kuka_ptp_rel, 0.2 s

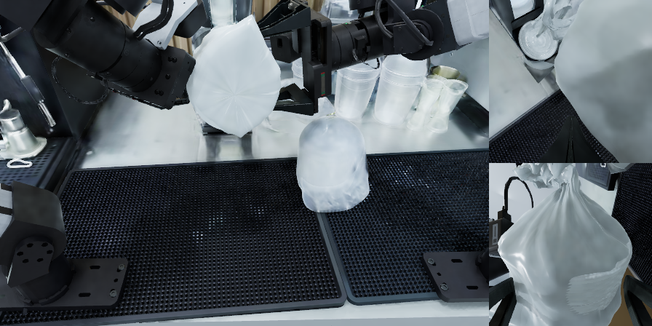R joints 39 79 45 13 -64 73, 169 24 239, -26 95 -16, 0 -16 -99, 97. L joints -62 48 49 -50 -20 -21, 163 126 207, 59 -38 -71, -54 -84 0, 0. Camera -237 51 427, 76 -1 -65, -2 -100 0

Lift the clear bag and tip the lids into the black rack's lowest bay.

R: PTP_REL {A1 0.03, A2 -0.02, A3 -0.47, A4 1.27, A5 0.09, A6 0.85}
R: GRIP(95.0)
L: PTP_REL {A1 -0.03, A2 -0.01, A3 -0.01, A4 0.05, A5 0.00, A6 -0.05}
